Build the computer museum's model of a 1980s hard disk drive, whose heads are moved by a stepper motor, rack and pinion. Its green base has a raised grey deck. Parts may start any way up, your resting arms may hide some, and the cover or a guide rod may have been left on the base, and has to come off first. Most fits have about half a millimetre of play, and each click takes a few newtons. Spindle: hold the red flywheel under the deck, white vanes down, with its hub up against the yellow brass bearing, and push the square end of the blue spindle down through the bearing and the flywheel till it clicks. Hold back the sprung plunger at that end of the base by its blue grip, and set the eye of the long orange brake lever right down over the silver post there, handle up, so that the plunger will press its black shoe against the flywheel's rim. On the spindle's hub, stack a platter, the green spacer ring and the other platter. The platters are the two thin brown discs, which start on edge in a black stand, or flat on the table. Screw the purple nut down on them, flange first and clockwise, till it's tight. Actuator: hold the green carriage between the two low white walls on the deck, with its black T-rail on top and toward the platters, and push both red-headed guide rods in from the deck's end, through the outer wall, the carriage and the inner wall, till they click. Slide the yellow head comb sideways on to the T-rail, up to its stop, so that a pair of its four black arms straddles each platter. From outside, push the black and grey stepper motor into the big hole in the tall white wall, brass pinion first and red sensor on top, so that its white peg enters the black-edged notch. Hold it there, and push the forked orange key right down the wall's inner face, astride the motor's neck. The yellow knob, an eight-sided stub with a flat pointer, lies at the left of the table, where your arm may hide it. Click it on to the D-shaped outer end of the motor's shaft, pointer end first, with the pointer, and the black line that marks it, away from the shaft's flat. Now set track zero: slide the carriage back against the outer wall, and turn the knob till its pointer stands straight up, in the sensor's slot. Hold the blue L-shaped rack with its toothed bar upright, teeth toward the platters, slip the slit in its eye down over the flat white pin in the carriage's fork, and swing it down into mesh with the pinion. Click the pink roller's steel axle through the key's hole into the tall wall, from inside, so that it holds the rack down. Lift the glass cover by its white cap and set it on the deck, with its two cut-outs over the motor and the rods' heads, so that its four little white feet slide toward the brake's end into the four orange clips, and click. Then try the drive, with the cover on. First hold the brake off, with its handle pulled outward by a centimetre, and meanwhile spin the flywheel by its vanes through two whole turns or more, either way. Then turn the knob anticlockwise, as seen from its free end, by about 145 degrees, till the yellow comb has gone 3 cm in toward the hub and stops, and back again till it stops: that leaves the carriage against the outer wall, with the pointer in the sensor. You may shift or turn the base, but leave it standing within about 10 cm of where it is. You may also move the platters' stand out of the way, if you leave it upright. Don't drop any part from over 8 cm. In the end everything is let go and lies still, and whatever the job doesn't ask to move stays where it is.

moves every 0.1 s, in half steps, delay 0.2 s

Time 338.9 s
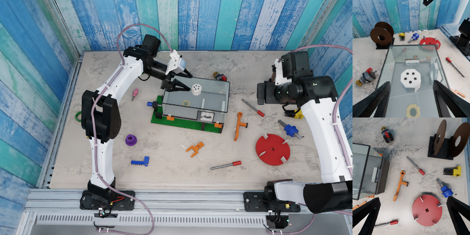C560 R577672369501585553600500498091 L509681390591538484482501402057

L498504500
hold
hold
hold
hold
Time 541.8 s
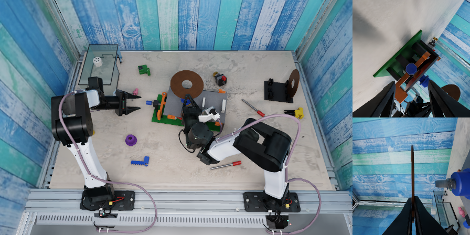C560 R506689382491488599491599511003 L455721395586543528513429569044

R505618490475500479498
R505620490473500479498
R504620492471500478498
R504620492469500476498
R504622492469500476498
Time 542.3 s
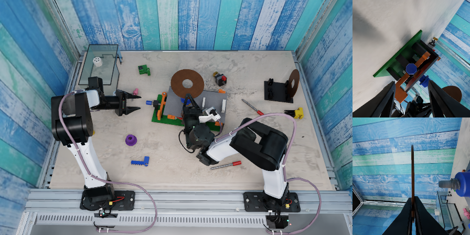C560 R507688382492485598489598514003 L455721395586543528513429569044

R502622492469498476498
R504622492469500476498
R504622492469500476498
R502622492469498476498
R504622492469500476498
R504622492469500476498
R502622492469498476498
R502622492469498476498
R504622492469500476498
R502612492465498472498
R502604494462498468498
R502586494462498468498
R502564494463500472498
R502538492469500478498
R504514494475500483498
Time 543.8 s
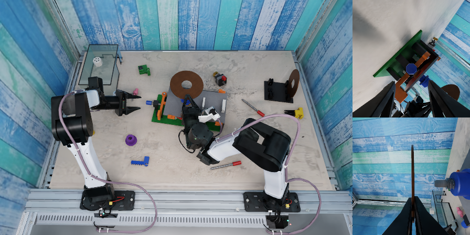C560 R506690382490491599495599509003 L455721395586543528513429569044

R506486494483502489498
R504456496488502495498
R502450492496502502498
R503452490500502508498
R503474486
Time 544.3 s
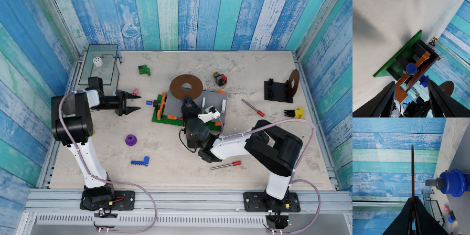C560 R506691382489501599501600499003 L455721395586543528513429569044

R503486484498502500498
R505486486
R503486488
R505486488
R505486488
R505486488
R505486488
R505486488
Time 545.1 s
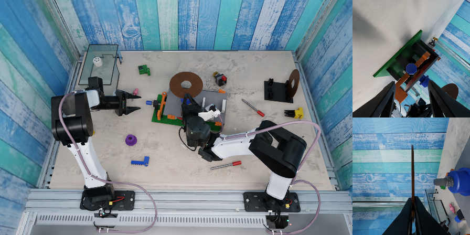C560 R506688382489501599499600499003 L455721395586543528513429569044

R506488492
R506496496
R504502500
R502504500
hold
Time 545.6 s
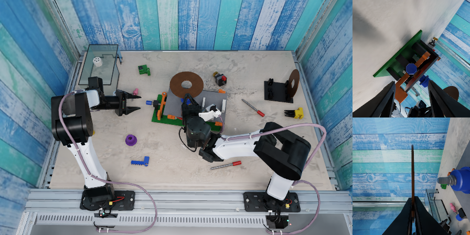C560 R506686380490501599499600499003 L455721395586543528513429569044

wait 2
R500506500502500504498
R500510500504500506498
R500520500504500506498
R500532500504500506498
R500548500
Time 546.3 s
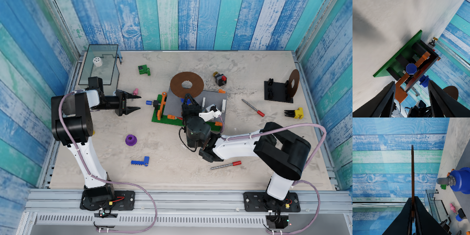C560 R506686380490500600498600499003 L455721395586543528513429569044

R498562500
R500564500
R500560500
R500558500
R500558500
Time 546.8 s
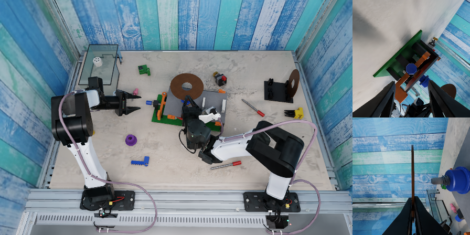C560 R506690380490499600496600501003 L455721395586543528513429569044

R502560498
R502560498
R502558498
R502554498
R502550498500500496498
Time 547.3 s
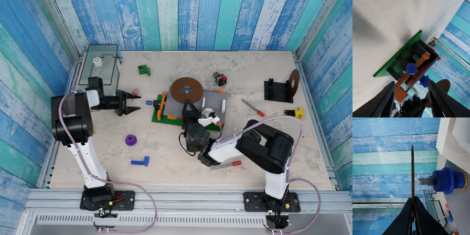C560 R506696380491499600496600501003 L455721395586543528513429569044

R502544498
R502544498
R502544496498498494498
R502546496498498492498
R502548496497498490498
